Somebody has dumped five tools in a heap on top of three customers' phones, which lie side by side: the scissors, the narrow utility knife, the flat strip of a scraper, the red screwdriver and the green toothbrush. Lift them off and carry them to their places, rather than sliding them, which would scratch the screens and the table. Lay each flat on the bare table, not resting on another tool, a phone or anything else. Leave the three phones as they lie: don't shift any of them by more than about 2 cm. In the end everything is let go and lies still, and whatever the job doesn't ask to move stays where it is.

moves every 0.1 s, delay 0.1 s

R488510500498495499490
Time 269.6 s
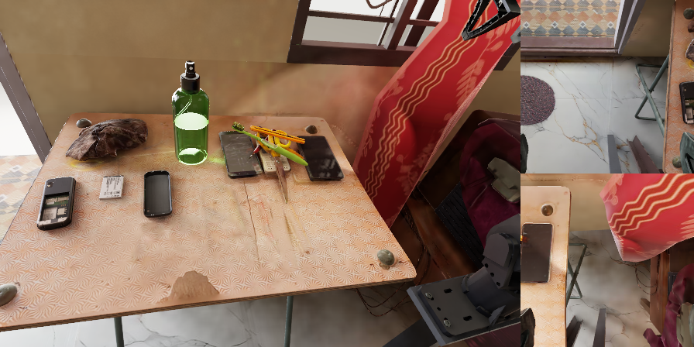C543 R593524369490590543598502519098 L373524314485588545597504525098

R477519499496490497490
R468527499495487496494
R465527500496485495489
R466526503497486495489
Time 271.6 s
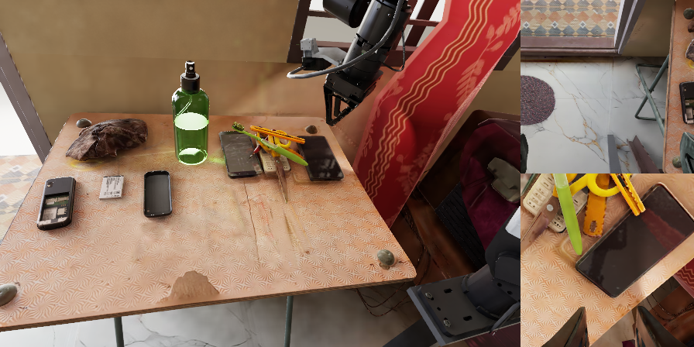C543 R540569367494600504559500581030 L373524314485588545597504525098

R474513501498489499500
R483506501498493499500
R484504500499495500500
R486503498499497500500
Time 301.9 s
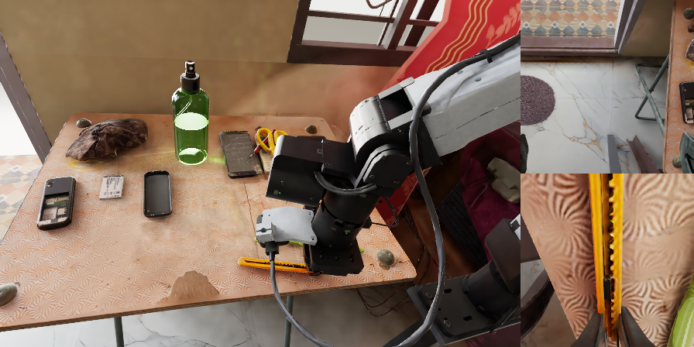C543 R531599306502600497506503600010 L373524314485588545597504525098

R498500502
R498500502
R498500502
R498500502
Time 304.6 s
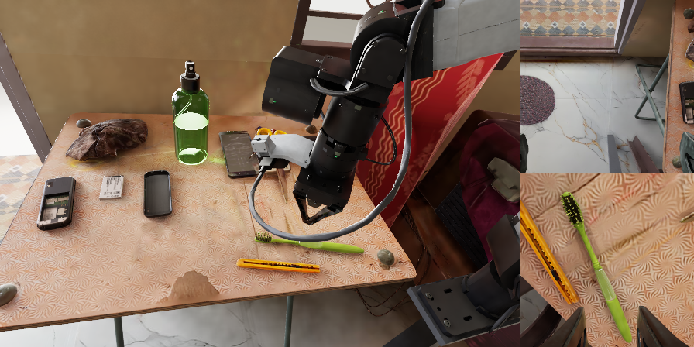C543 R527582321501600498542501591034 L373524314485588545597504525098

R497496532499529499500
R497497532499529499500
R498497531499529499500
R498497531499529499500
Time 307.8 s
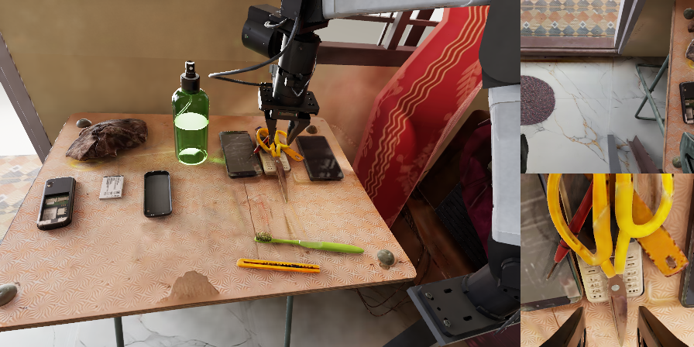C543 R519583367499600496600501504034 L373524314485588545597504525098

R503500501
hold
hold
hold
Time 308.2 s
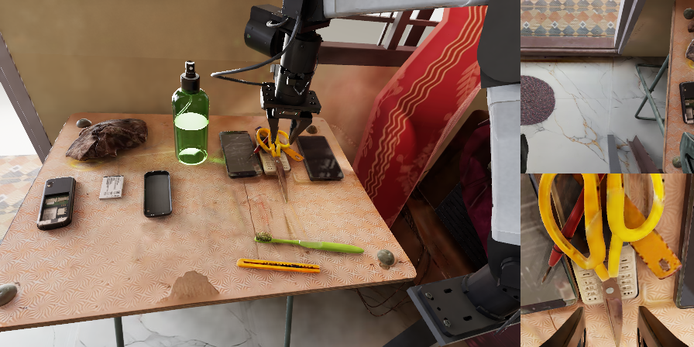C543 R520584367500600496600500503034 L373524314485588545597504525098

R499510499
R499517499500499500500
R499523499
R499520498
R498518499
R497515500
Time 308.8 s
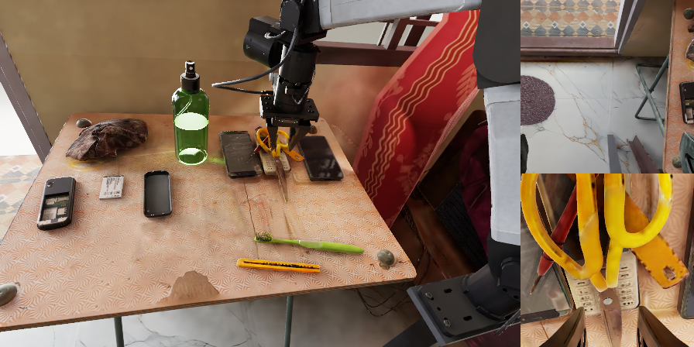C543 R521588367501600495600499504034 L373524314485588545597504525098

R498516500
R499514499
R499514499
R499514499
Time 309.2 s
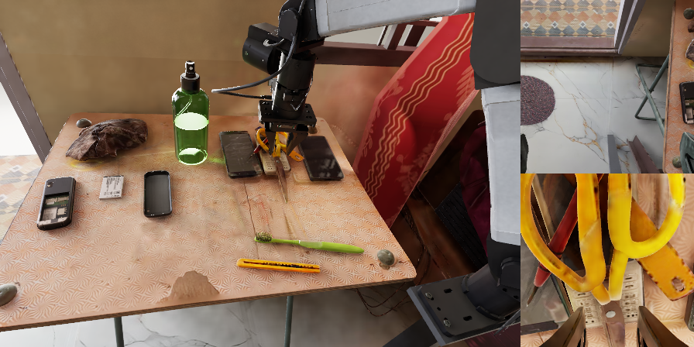C543 R520591367500600496600500504034 L373524314485588545597504525098

R499513498
R500512498
R500511498
R500509498
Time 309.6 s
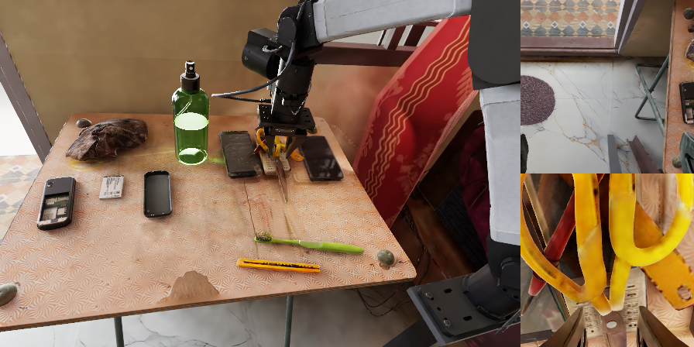C543 R520593367500600496600500504034 L373524314485588545597504525098

R500509498
R500508498
R500507497
R501507497
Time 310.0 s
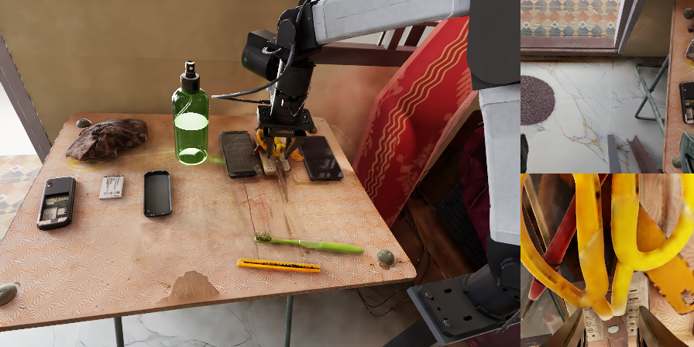C543 R520594367500600496600500504034 L373524314485588545597504525098

R501506497
R501506497
R501506497
R501506497
R501506497
R501506497
R501506497
R500504498
R499502499
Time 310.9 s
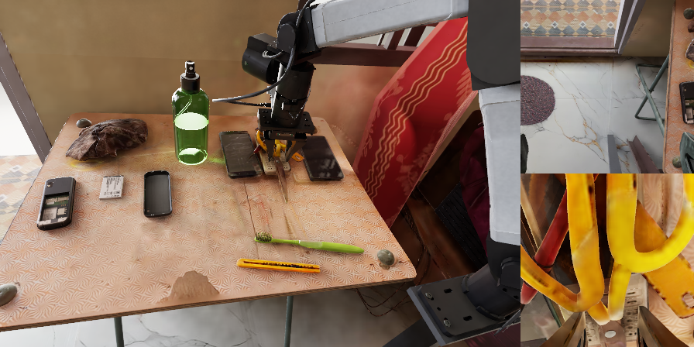C543 R521595367500600495600500504034 L373524314485588545597504525098

hold
hold
hold
hold
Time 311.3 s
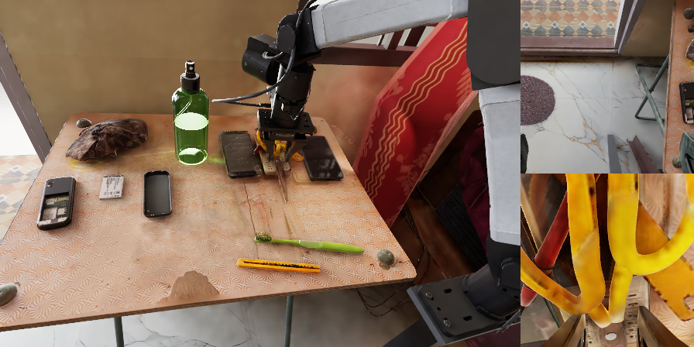C543 R520595367500600496600500504034 L373524314485588545597504525098

R499500499500499500466
R499500500500499500466
R500500500500500500482
R500500500500500500482
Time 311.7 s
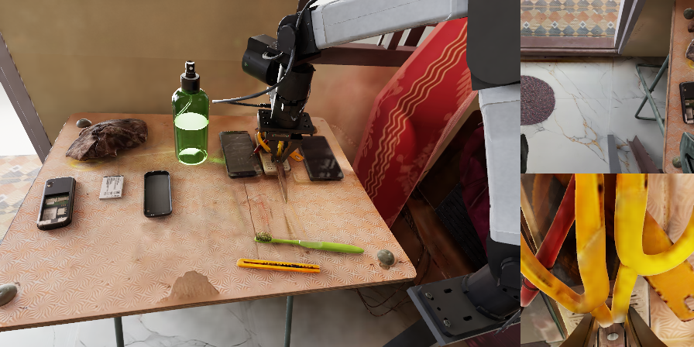C543 R521595367500600496600500504019 L373524314485588545597504525098

R500500500500500500482
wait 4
R500493500
R500488500
R500472500
R500457500
R495447493501502501490
R492445484501504501490
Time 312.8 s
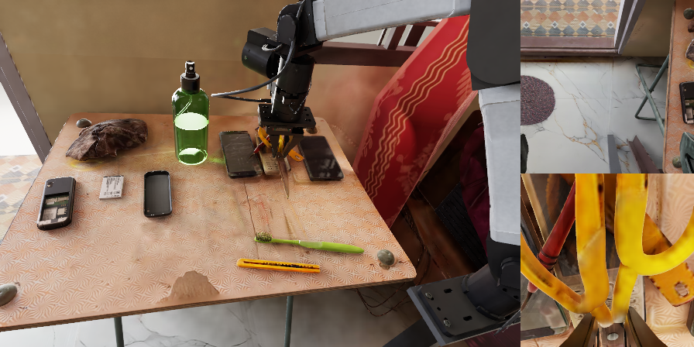C543 R520591367501600495600500504019 L373524314485588545597504525098

R490459469500509500490
R485469459500512501490
R482479455501516501490
R483486455501518502490
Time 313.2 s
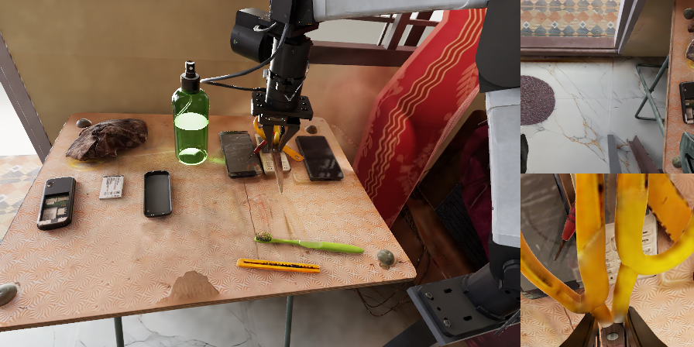C543 R516584359501600495600499499019 L373524314485588545597504525098

R484490457501519502490
R482490460501520503490
R484486475502516504490
R483486474502516505490
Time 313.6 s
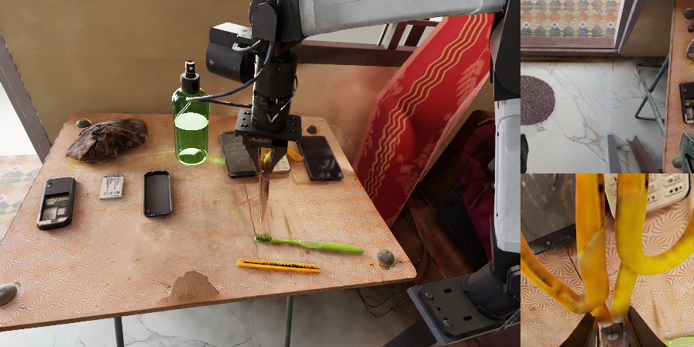C543 R511585345504600494599495486019 L373524314485588545597504525098

R483488471502517504490
R480490463502518504490
R484489471502513504490
R485497473501514504490
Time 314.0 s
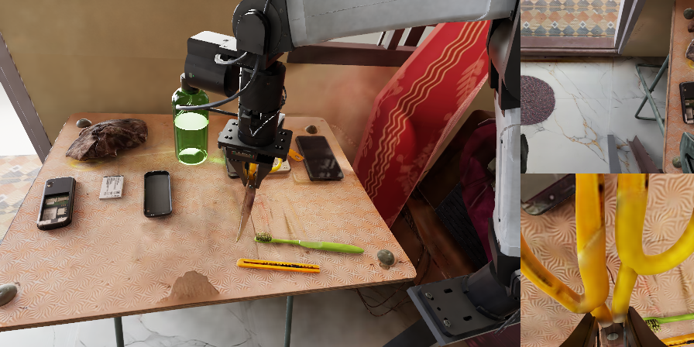C543 R506586335503600495597496474019 L373524314485588545597504525098

R487505476501515504490
R487509477501516503490
R488513481501511503490
R489514488501508503490
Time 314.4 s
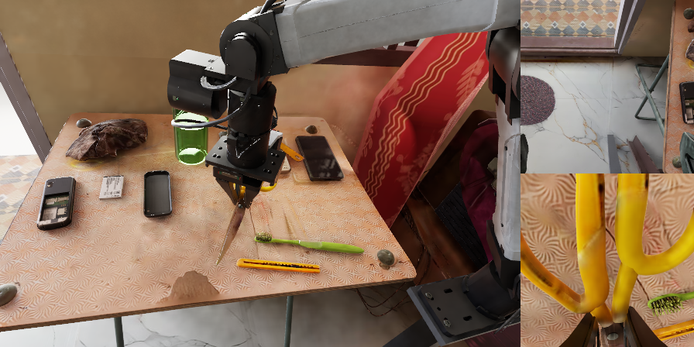C543 R503589328501600496593497464019 L373524314485588545597504525098

R494518495500505502490
R496517497500504501490
R496514498500503501490
R496510498
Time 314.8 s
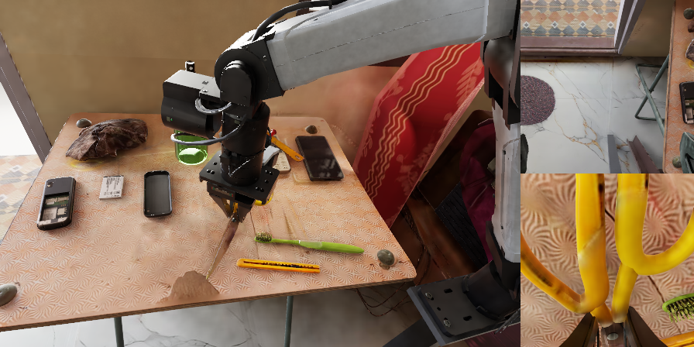C543 R501595326500600496592499460019 L373524314485588545597504525098

R496508498
R498508497
R498509497
R499509497
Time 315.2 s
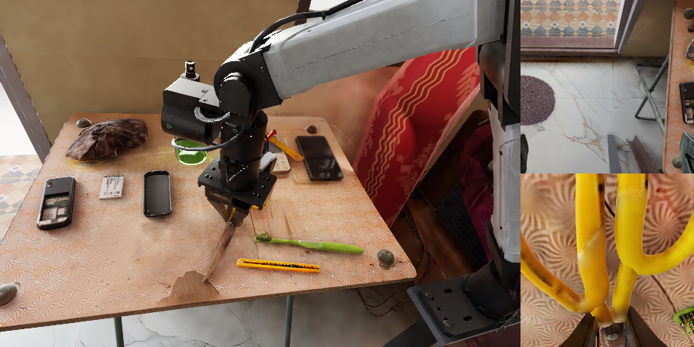C543 R501597326498600496592500460019 L373524314485588545597504525098

R500509498
R501508499
R501506499
R501506499
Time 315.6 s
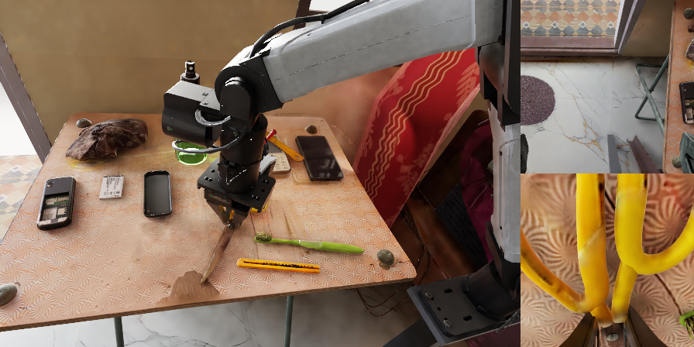C543 R500598325497600495591501460019 L373524314485588545597504525098

R502505499
R502505499
R502505500
R502505500
R502505499
R502505499
R502505500
R502505500
R502505499
R502504499
R502504499
R502504500
R502504500
R502504499
R502504499
R502504499
R502504500
R502504500
R502504500
R502504500
R502504500
R502504500
R502504500501501499516
R501503500501501499516
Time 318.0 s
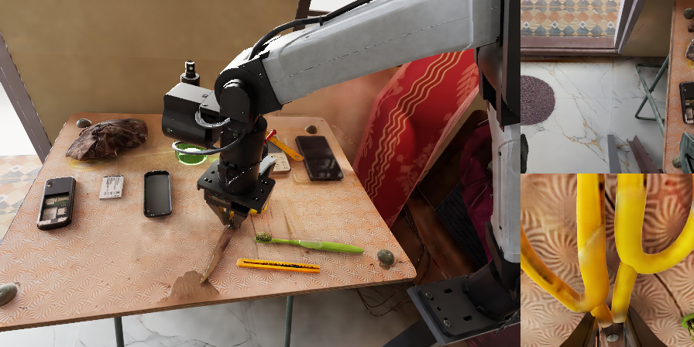C543 R500599325497600495591500459019 L373524314485588545597504525098

R501502500501501499514
hold
R498501501
R498501501
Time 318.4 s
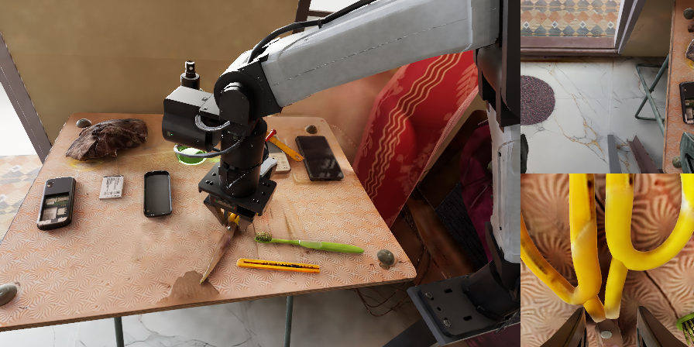C543 R501599325499600495591499458033 L373524314485588545597504525098

R498494501
R498487501
R499464505
R500441509
R503441522
R511451533501502501500
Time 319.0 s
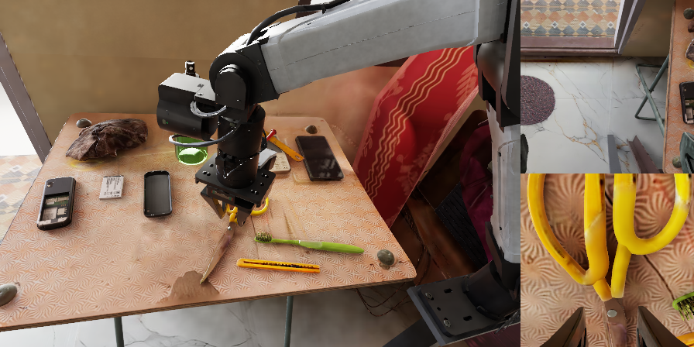C543 R499593326498600496591500458033 L373524314485588545597504525098

R521464543500503499500
R519472535
R514474534501501501493
R512478535501500501493
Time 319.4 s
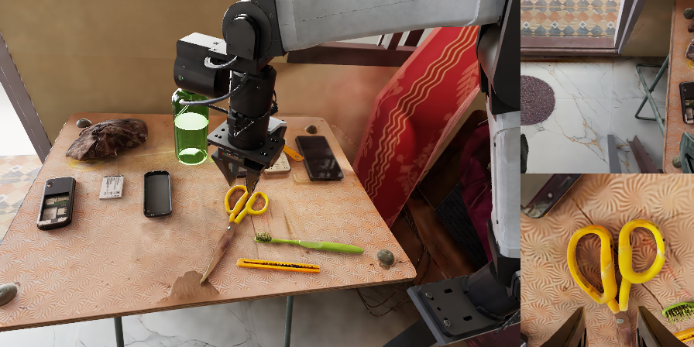C543 R503586337500600495588498453032 L373524314485588545597504525098

R513480541501501501495
R510483536
R513489537501501500500
R514492536500501499500
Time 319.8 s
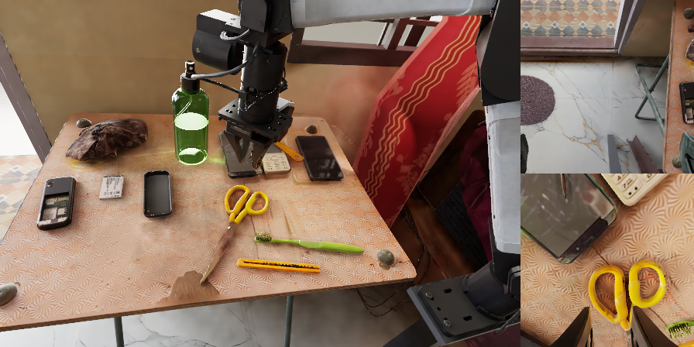C543 R506583348498600497587500450026 L373524314485588545597504525098

R514491542
R511489536500501500500
R513490537500501500500
R513491533
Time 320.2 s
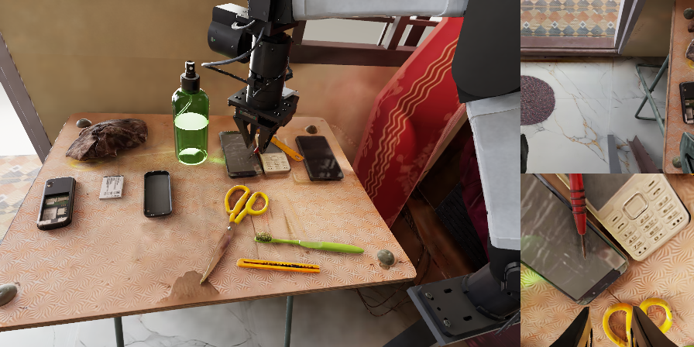C543 R509583360498600497585500447026 L373524314485588545597504525098

R512492533500500500500
R513492531
R511491521
R509493516
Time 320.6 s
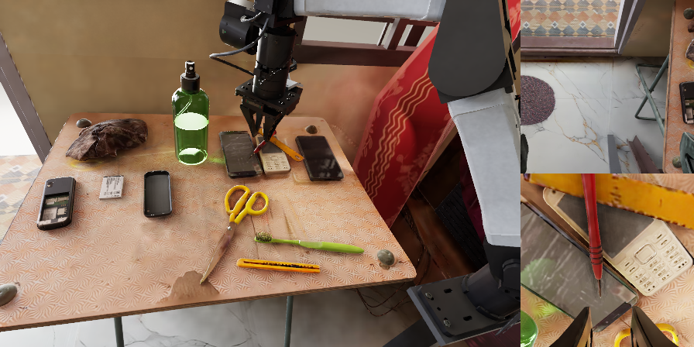C543 R511583369498600497584500446026 L373524314485588545597504525098

R507494513
R507496514
R507495515
R507495514
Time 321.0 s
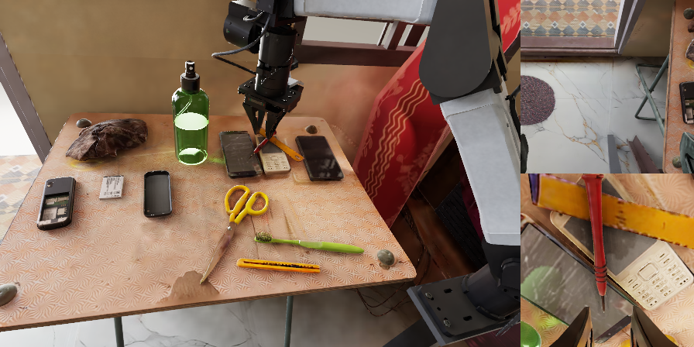C543 R512584373499600497585499447026 L373524314485588545597504525098

R506494513
R506494512
R506494513
R505493511
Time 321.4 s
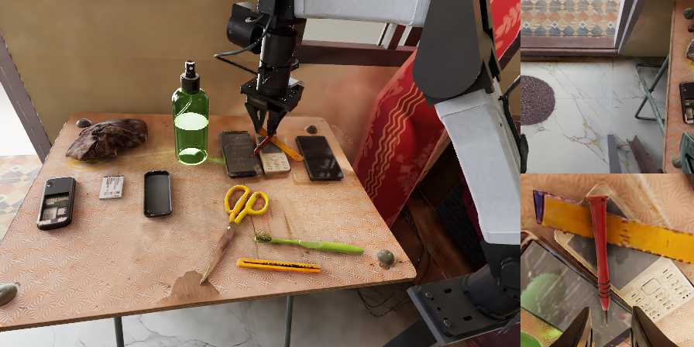C543 R513586375499600497585499447026 L373524314485588545597504525098

R505492508
R504491505
R504491504
R504490504
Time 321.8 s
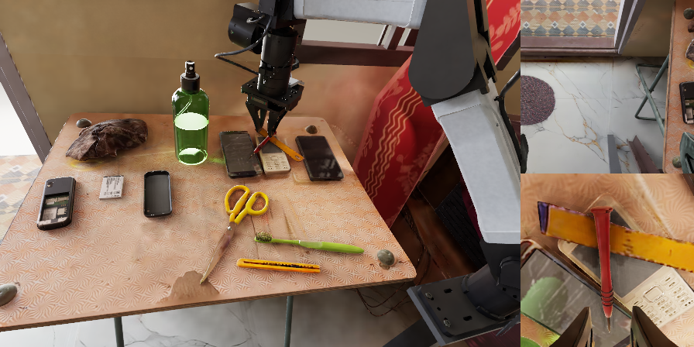C543 R514586377499600496585499447026 L373524314485588545597504525098

R504490504
R504491504
R504490504
R504491504
R504491504
R504491504
R504491504
R503490504
R503491504
R502492503
R502494502
R501494502
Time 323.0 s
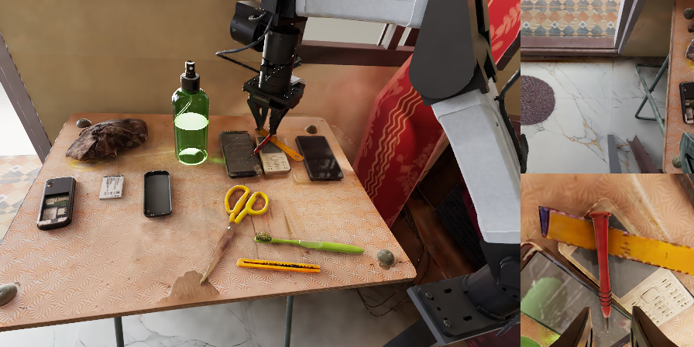C543 R514585377499600496585499447026 L373524314485588545597504525098

R501494502
R501494502
R501494502
R501494502
R501495502
R500496501
R500497500
R499497500
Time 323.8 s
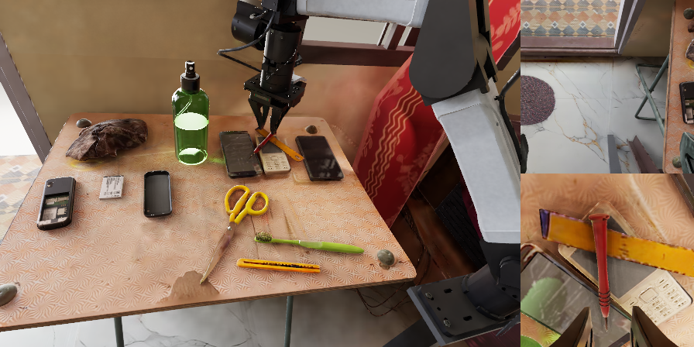C543 R515585378499600496585499447026 L373524314485588545597504525098

R499497500
R498506501
R498514502
R497519502500498501500
R498518502
R497517502
R497517502
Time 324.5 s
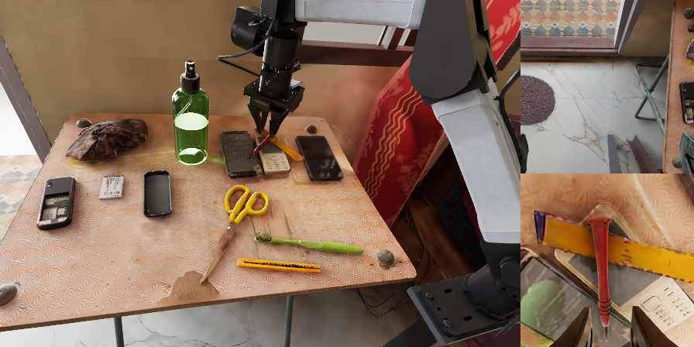C543 R515588378499600497586499448026 L373524314485588545597504525098

R498519501
R498516501
R498516501
R499516500
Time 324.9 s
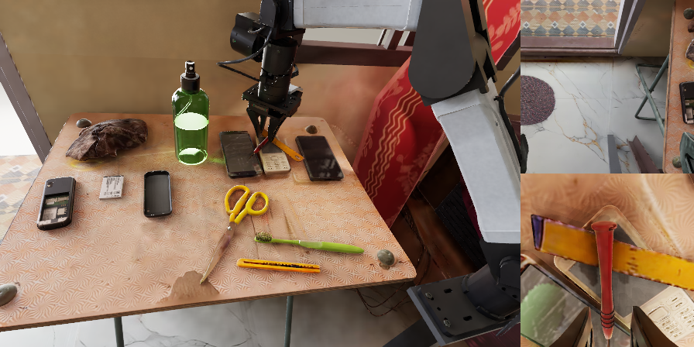C543 R514590378498600497586500449026 L373524314485588545597504525098

R499515500
R500514500
R499513500
R500512500
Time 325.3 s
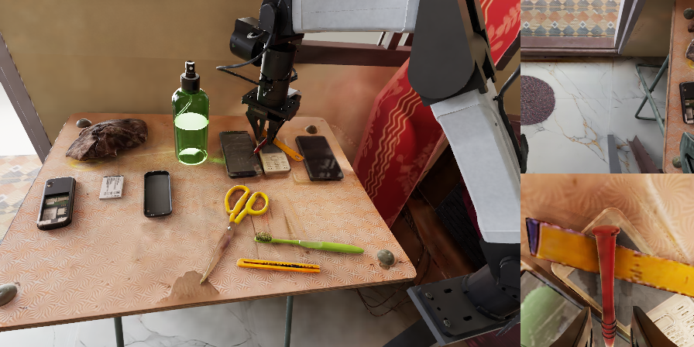C543 R514593378498600497586500449026 L373524314485588545597504525098

R500511500
R499509500
R500509499
R500509499
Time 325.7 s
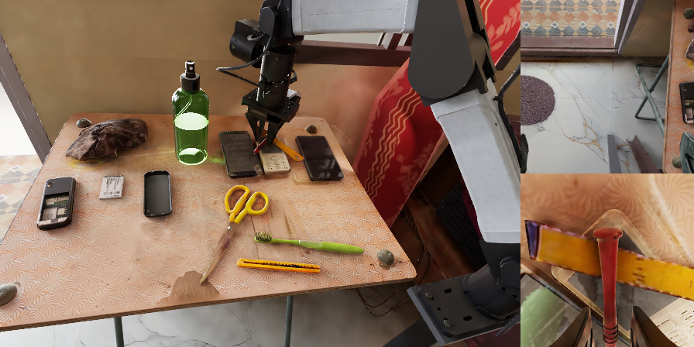C543 R514593379498600497586500449026 L373524314485588545597504525098

R500509499
R500508499
R500508499
R500508499
R500508499
R500508499
R501508499
R500505499
R500502499
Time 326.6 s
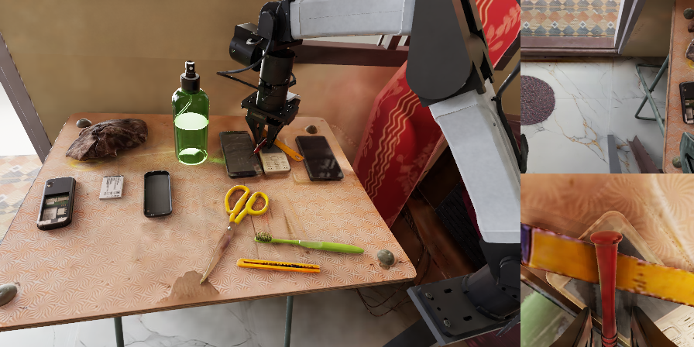C543 R514595378499600497586500449026 L373524314485588545597504525098

hold
hold
R499500500500500500474
R499500500500500500474
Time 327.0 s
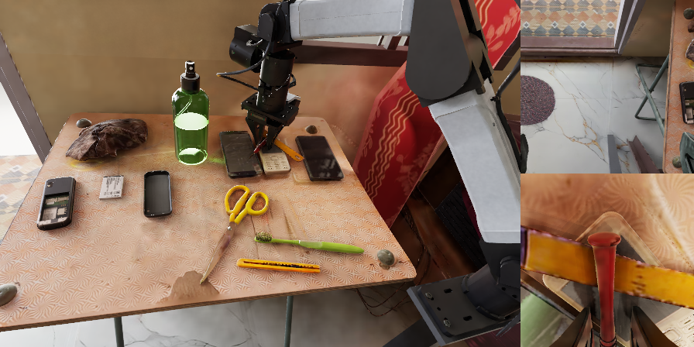C543 R514596378499600497586500449018 L373524314485588545597504525098

R500500499500500500491
R500500499500500500492
R500500499500500500492
R500500499500500500492
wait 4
R500494499
R500488499
R500472499
R500456499
R501448495501498501492
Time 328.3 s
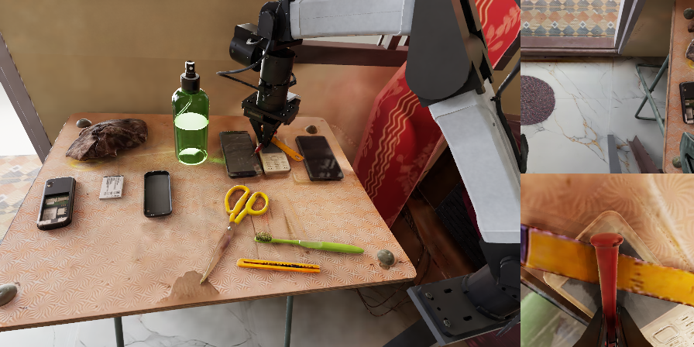C543 R514593379499600497586500449009 L373524314485588545597504525098

R505451488500495501492
R512466477498487499492
R512469474498480500492
R512474472499475501492
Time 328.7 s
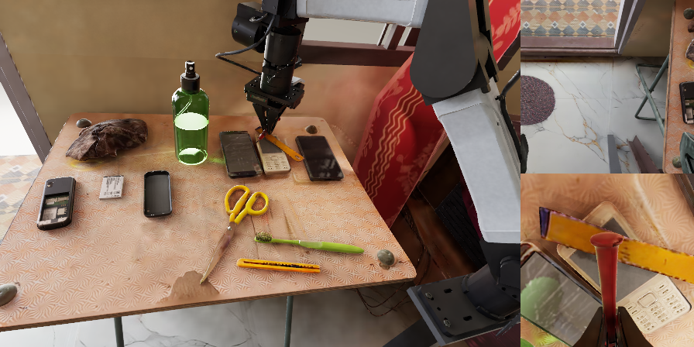C543 R517585376500600495589498455009 L373524314485588545597504525098

R509479470499472502492
R506484469500471503492
R502485471500470505492
R501485473501470506492
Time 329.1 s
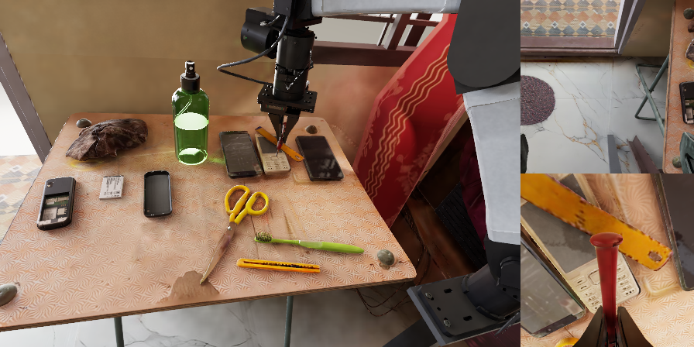C543 R522584368505599491597493476009 L373524314485588545597504525098

R500485474501470507492
R501486474500470506492
R501486474500470506492
R501488474500470506492
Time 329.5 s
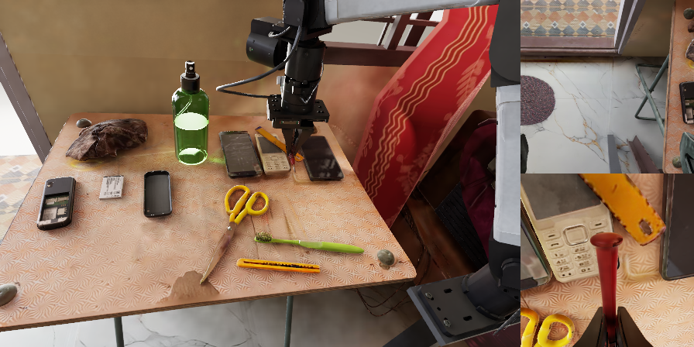C543 R525585359507599489600494504009 L373524314485588545597504525098

R502488473500470506492
R501488473500470506492
R501489474500470506492
R500491476499471506492
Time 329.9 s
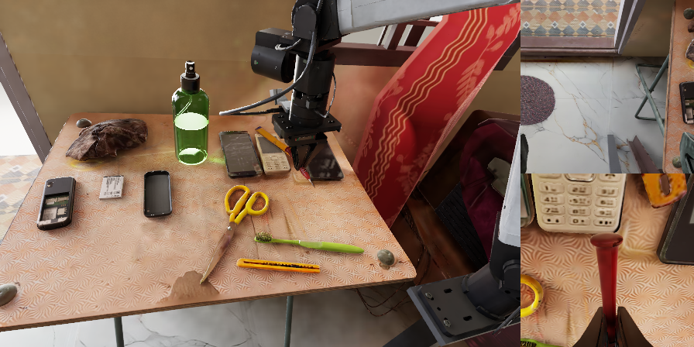C543 R529586350510599488595495532009 L373524314485588545597504525098

R500494477499471506492
R500499479499472506492
R499503480499474506492
R496508485500481506492
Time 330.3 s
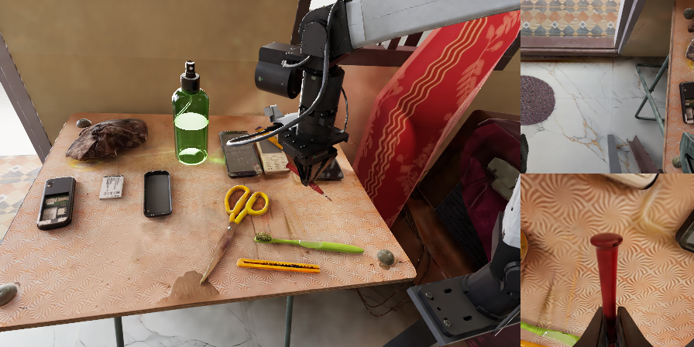C543 R532588343513598487583496556009 L373524314485588545597504525098

R493510491501488506492
R491509495502494507492
R490506497502497507492
R489504498502498506492
